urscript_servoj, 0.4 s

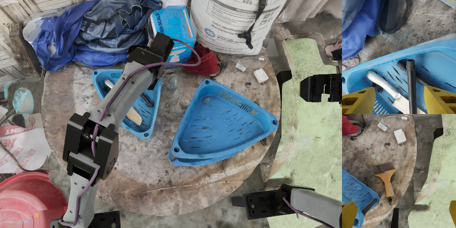R joints -13 77 96 -82 -5 -10, 277 -362 302, 46 -2 -89, -4 -100 0, 94. L joints -31 130 114 -59 -25 2, 462 110 99, 43 24 -87, -40 -81 -42, 49. Camera 65 92 832, 32 -10 -94, -12 -99 7
servoj([-0.2321, 1.3455, 1.6814, -1.4330, -0.0861, -0.1765]) # right
rq_move(0) # right
servoj([-0.5457, 2.2632, 1.9817, -1.0260, -0.4431, 0.0316]) # left
rq_move(123) # left

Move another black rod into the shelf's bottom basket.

servoj([-0.5460, 2.2748, 1.9970, -1.0445, -0.4643, 0.0372]) # left
rq_move(120) # left
